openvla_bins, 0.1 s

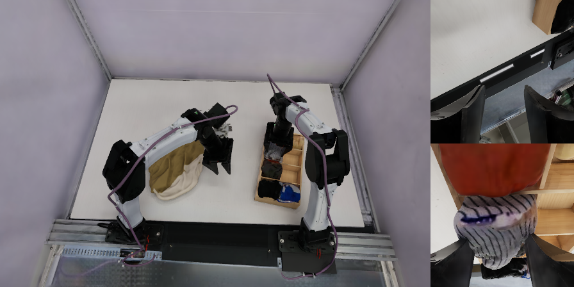R 238 34 1023, 1 53 85, 97 20 -13, 51. L 29 87 907, 43 54 72, 88 -7 -47, 40. Camera 973, 0 -50 -87

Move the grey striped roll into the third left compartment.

128 129 128 127 128 128 44 128 128 128 128 128 128 118
